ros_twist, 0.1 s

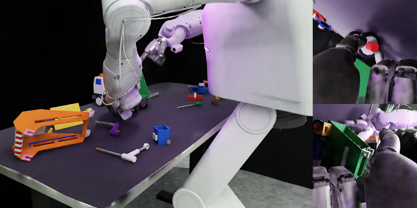R 485 -112 182, -49 69 -53, -81 -15 56, 92, tips -52 -42 201, -53 -150 200, -18 -75 99, 1 -78 91, 19 -87 80. L 474 65 28, 3 -71 -71, 100 5 0, 26, tips -43 78 196, -41 112 196, -17 75 101, 3 76 93, 21 82 84. Camera -227 922 338, 54 -80 -26, -83 -56 0

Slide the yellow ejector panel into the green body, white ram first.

right_twist: {linear: {x: 0.000, y: 0.000, z: 0.000}, angular: {x: 0.00, y: 0.00, z: 0.00}}
right_gripper: {position: 0.094}
right_thumb: {thumb_x: 0.000, thumb_y: 0.000, thumb_z: 0.000}
right_index: {index_x: 0.000, index_y: 0.000, index_z: 0.000}
right_middle: {middle_x: 0.000, middle_y: 0.000, middle_z: 0.000}
right_ring: {ring_x: 0.000, ring_y: 0.000, ring_z: 0.000}
right_little: {little_x: 0.000, little_y: 0.000, little_z: 0.000}
left_twist: {linear: {x: 0.001, y: 0.098, z: 0.072}, angular: {x: 0.30, y: 0.00, z: -0.19}}
left_gripper: {position: 0.029}
left_thumb: {thumb_x: 0.000, thumb_y: 0.000, thumb_z: 0.000}
left_index: {index_x: 0.000, index_y: 0.000, index_z: 0.000}
left_middle: {middle_x: 0.000, middle_y: 0.000, middle_z: 0.000}
left_ring: {ring_x: 0.000, ring_y: 0.000, ring_z: 0.000}
left_little: {little_x: 0.000, little_y: 0.000, little_z: 0.000}
